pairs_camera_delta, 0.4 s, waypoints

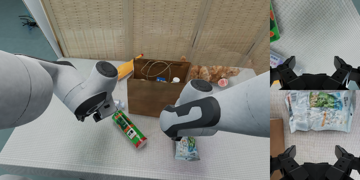R 179 188 764, -10 62 78, -6 77 -63, 85. L -197 113 729, -35 54 77, -75 34 -58, 85. Camera 789, 3 -63 -78

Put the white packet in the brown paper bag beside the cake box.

R: position x=-2 y=-3 z=+6 rotation rx=-0.3 ry=-0.4 rz=+0.0 grip=+1 | L: position x=+0 y=+0 z=+0 rotation rx=+0.1 ry=+0.1 rz=+0.0 grip=+1
